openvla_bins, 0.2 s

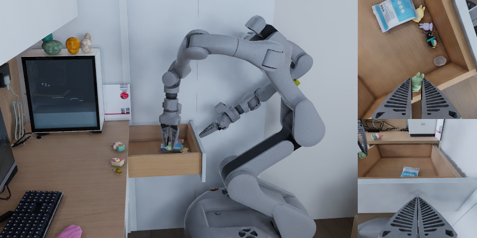R 126 91 2149, -81 57 12, -10 -33 94, 0. L -45 132 1896, -4 97 23, 93 12 -35, 23. Camera 768, 0 -94 -34

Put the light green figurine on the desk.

128 128 128 128 128 128 0 88 117 110 127 129 130 0
